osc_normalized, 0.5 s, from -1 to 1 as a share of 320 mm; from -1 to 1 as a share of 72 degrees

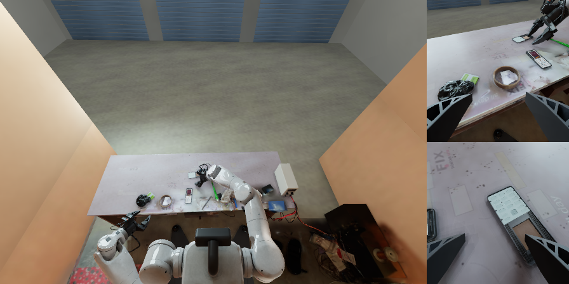R 553 107 21, 21 57 -79, 94 -35 0, 79. L 255 420 146, 76 -30 -58, -37 -93 0, 80. Camera -43 8 1246, 62 -1 -78, 0 -100 1

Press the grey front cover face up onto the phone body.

[0.001, 0.000, -0.022, 0.000, 0.000, 0.000, -1.00, 0.000, 0.000, 0.000, 0.000, 0.000, 0.000, -1.00]
